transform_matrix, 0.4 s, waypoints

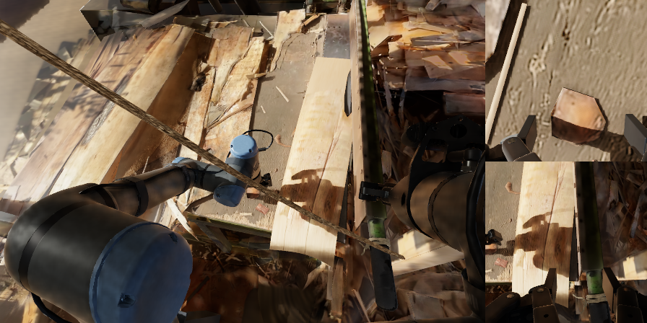R 376 -288 443, 49 -2 -87, -2 -100 1, 45. L 515 26 12, 0 0 -100, 38 -93 0, 81. Camera 161 -121 861, 48 22 -85, 23 -97 -12
right matrix: 0.873 -0.021 0.488 0.376 -0.012 -1.000 -0.023 -0.288 0.488 0.014 -0.873 0.443; gripper: 0.045
left matrix: 0.927 0.376 0.004 0.515 0.376 -0.927 -0.001 0.026 0.003 0.003 -1.000 0.012; gripper: 0.081

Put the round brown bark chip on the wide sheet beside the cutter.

left matrix: 0.927 0.375 0.002 0.515 0.375 -0.927 -0.001 0.026 0.002 0.002 -1.000 0.011; gripper: 0.077
